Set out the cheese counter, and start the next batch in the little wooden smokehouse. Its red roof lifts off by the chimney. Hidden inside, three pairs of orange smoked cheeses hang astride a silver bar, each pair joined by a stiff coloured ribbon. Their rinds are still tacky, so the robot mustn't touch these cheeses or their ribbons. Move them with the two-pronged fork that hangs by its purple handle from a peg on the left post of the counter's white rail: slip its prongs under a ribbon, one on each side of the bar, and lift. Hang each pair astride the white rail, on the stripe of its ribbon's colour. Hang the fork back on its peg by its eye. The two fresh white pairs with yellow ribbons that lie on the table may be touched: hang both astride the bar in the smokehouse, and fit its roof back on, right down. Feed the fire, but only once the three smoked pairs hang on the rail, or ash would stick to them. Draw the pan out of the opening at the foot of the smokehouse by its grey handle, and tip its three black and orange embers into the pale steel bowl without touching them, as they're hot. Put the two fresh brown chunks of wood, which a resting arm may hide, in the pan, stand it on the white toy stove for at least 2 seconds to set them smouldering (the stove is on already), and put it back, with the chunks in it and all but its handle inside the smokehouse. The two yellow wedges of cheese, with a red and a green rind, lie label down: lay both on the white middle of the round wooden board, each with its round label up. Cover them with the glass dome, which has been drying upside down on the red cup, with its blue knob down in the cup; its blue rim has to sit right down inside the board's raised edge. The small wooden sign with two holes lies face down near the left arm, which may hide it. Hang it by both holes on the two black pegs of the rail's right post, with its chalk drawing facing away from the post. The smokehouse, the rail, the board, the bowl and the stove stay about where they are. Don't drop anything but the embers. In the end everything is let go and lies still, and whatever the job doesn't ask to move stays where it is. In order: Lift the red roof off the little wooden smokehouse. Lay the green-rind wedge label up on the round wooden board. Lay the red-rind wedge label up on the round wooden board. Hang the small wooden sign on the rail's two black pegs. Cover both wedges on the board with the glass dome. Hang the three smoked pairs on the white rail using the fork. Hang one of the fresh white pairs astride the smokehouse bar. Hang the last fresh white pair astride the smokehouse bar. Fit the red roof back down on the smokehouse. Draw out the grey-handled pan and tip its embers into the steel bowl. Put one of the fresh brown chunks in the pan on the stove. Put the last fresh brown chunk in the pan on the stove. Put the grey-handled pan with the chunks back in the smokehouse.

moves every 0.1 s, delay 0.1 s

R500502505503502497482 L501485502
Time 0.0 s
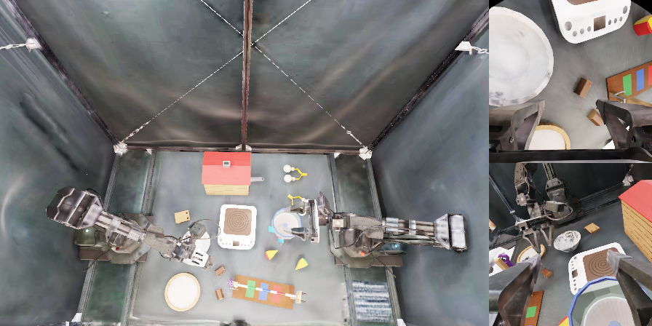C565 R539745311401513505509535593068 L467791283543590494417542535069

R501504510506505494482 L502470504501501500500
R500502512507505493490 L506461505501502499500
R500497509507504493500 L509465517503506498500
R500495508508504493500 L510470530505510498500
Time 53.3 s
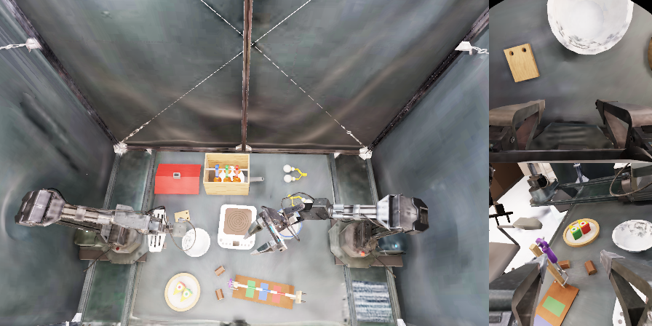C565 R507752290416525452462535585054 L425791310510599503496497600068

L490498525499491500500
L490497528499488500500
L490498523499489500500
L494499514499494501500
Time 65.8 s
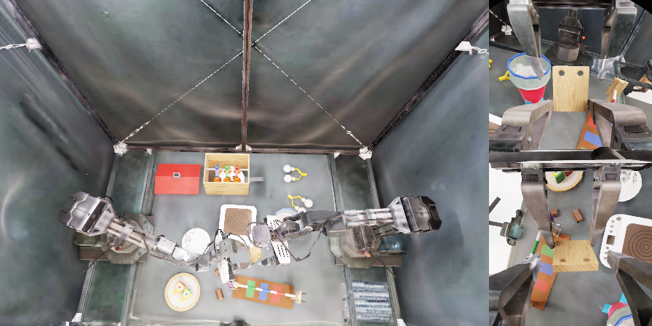C565 R513741284442577475481517597068 L510750284589544512479517596045

R502509499
R503508500
R503507500
R503507500
R503507500
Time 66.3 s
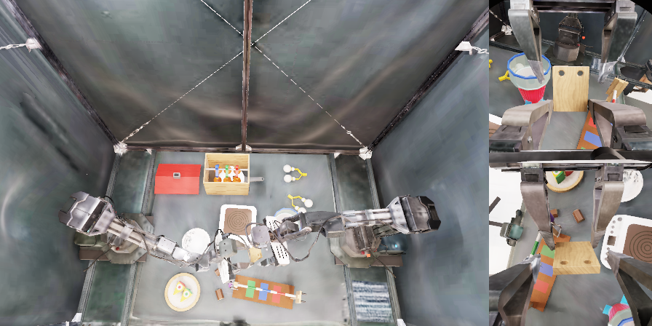C565 R513742283442577474481517597068 L510750284589544512479517596045

R503505500
R502503500
hold
hold
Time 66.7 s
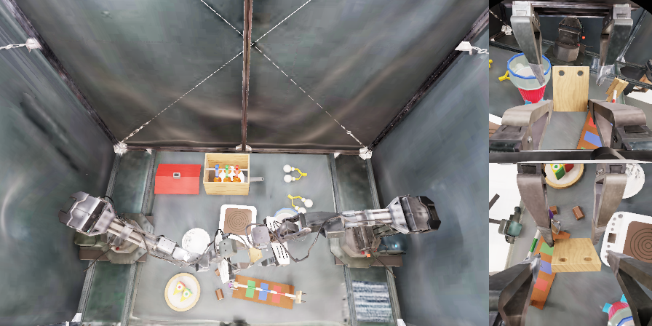C565 R514744283443578475481517597068 L510750284589544512479517596045

hold
hold
R500500499500500500462
R500500499500500500462
R500500500500500500476
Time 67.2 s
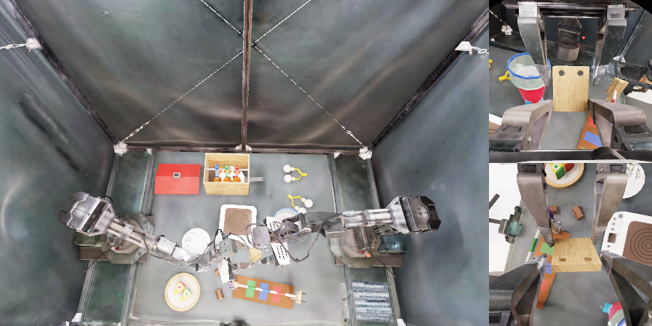C565 R514744283443578475480517597055 L510750284589544512479517596045

R500500500500500500488
R500500500500500500488
R500500500500500500488
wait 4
L500501500500500500525
L500501500500500500525
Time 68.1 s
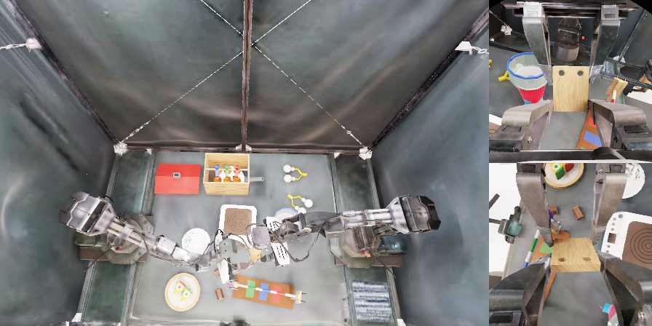C565 R514744283443578475480517597044 L510750284589543512479517596045

L500501500500500500518
hold
hold
hold
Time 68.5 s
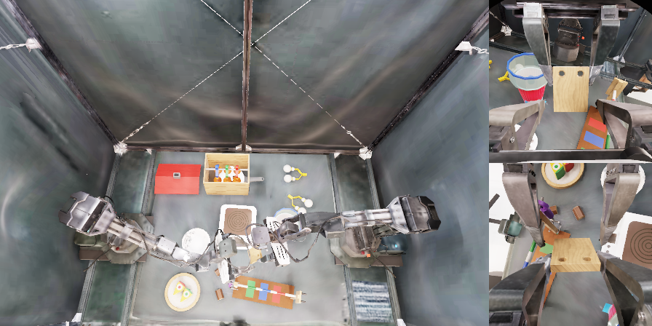C565 R514744283443578475480517597044 L510750284589543512479517596068

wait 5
R514493499501502498490 L491496500501500500500
R527486497502503496490 L481491499503500500500
R531481496502503496490 L477489498504501499500
R533488490503504494490 L479490498507501499500
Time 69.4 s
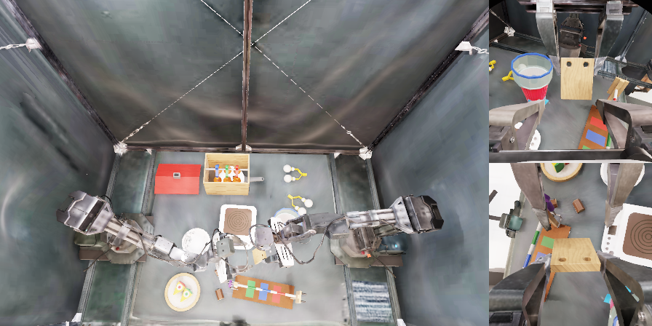C565 R519742283445580477483517597044 L507748284589543514478515596068

R534498484504507491490 L482492501511501498500
R536503479505507490490 L482494502514502498500
R526503485504504493490 L487494502511502499500
R526504487505505494490 L489495502511502499500
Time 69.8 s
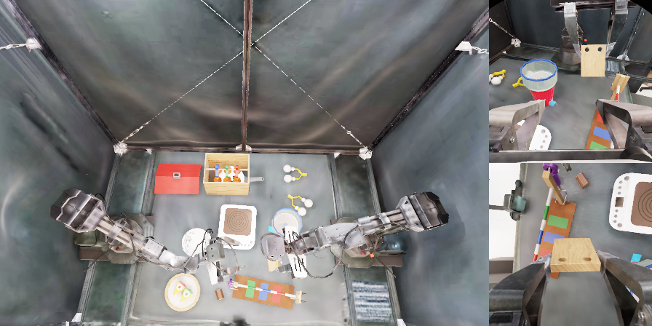C565 R530742276453587483492515599043 L502746284590539517480504598068

R528505487505508492490 L489496504512501498500
R534506481505507490490 L487495504514501498500
R526503486504504493490 L490496501511501498500
R525502489504505494490 L490497502511501498500
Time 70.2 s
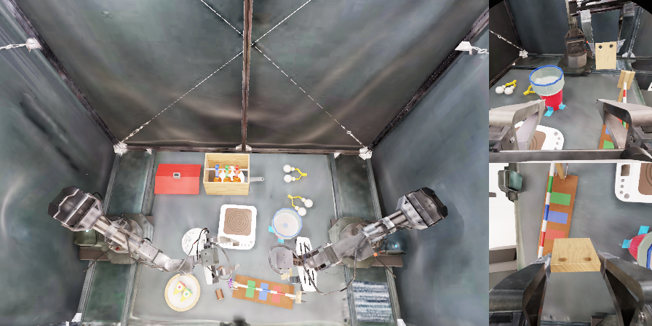C565 R540744269462592490500510599043 L499744285591535522480491598068

R528503488505507493490 L489497503513501498500
R534505484505507492490 L488496504514502498500
R524503488504505494490 L491497502511502499500
R525504491504505495490 L491496503511501499500
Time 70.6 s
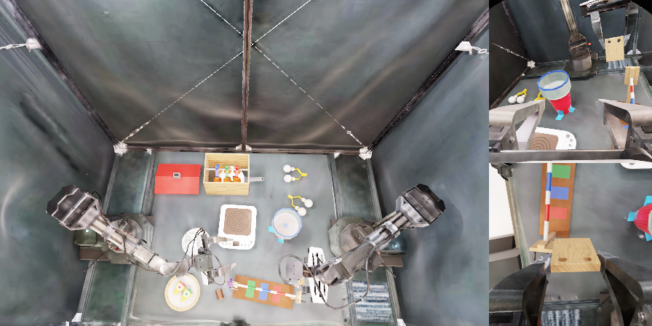C565 R549746264470595496508506599043 L496743286592530525481479596068

R529505491504506494490 L489497504513501499500
R535507488504505493490 L487497503514501498500
R526506493504503495490 L490498502511501499500
R527507498503503497490 L490497503511501499500
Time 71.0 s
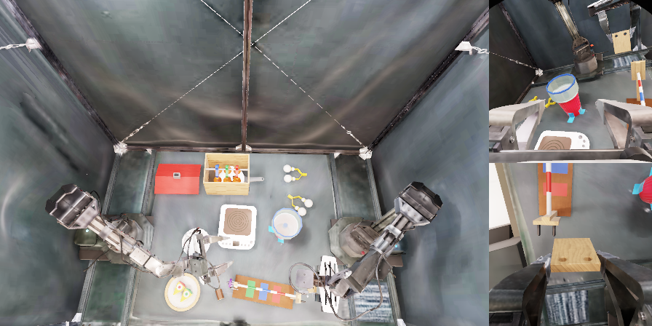C565 R560748259478597501514502599043 L493742287593524528481465592068

R532509500502503497490 L489497504514501498500
R536509500502502498490 L488496504515501498500
R525519494500502494490 L486495504518502498500
R514528488499502489490 L484495505520502497500
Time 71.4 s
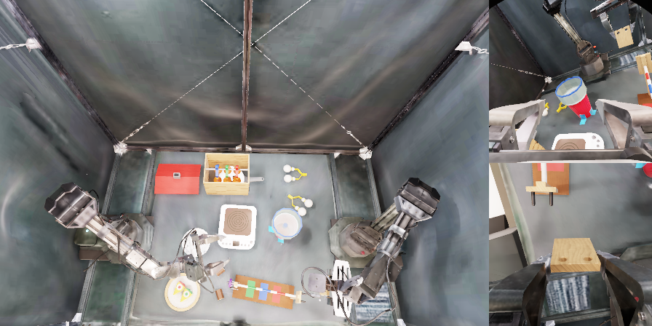C565 R571752257482598503516500599043 L490740289594517530482451585068

R504523490499503491490 L488496504514501498500
R491523489499503491490 L489497503512501498500
R481524487499502490490 L489497503513501498500
R476524486499503490490 L489497503513501498500
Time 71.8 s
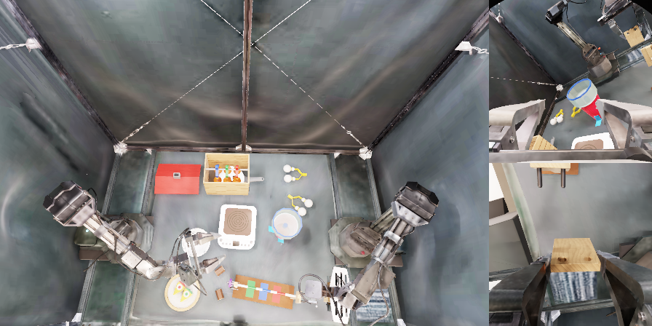C565 R573761252495600501517500599043 L486739290595509531481437575068

R478516488498503493490 L491499503511501499500
R479510492498502496490 L491498503511501499500
R479506496 L490499503511501499500
R480503499 L490498502511501498500
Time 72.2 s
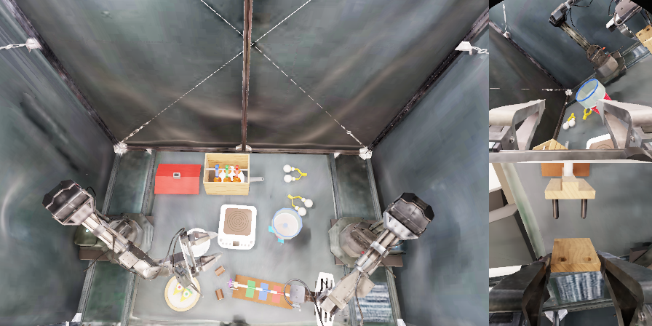C565 R567768249505600499518500598043 L484737291595503531481428566068

R482502500500501500490 L492499502509501498500
R484501500 L493500502508501499500
R488499499 L495501502505500500500
R492497500 L494500502506500499500
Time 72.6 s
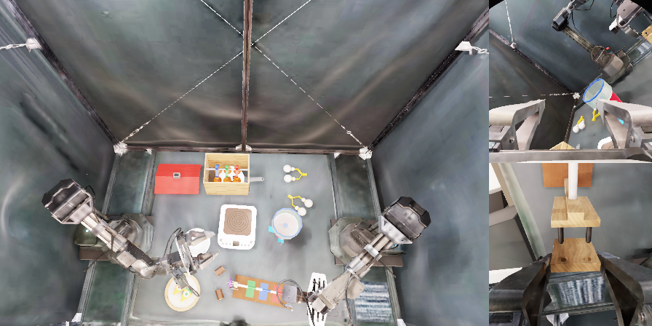C565 R562770249506600500519499598043 L482737292595498530480422559068

R494496500 L492500502509501499500
R495496500 L490500502511501499500
R495496500 L490499502511501499500
R495496500 L492500502508501499500
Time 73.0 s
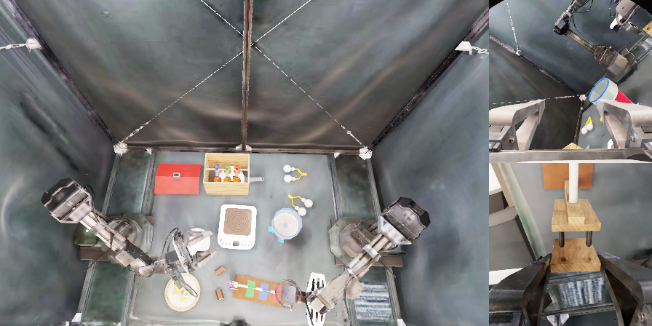C565 R562770249506600499519499598043 L480736292596494529479417551068

R496496500 L495501501505500500500
R497498501 L497502501
R498499501 L498502500
L498503500
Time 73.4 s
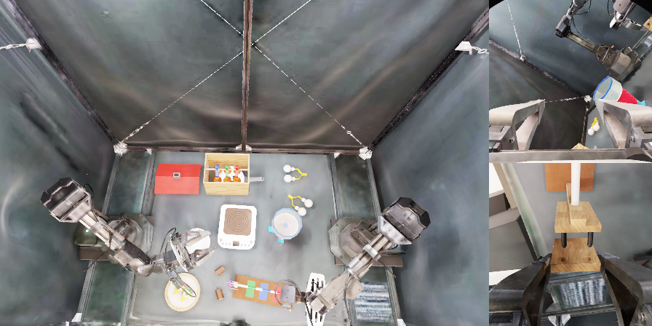C565 R561769249505600499519500598043 L478735293596491528478414546068

L498503500
L499503501
L499502501
hold
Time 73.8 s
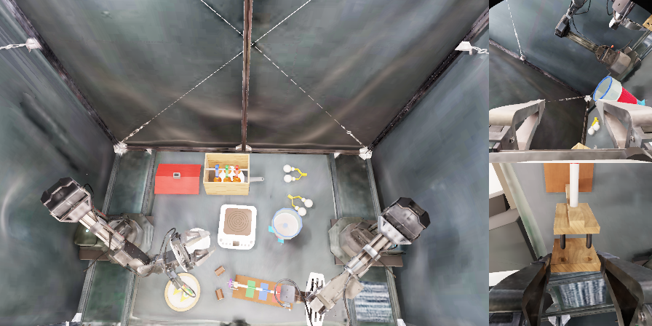C565 R560769249505600499519500598043 L478736293596491528479414546068

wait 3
R498501501
R495501501
R493502502
R492501502
R492501501
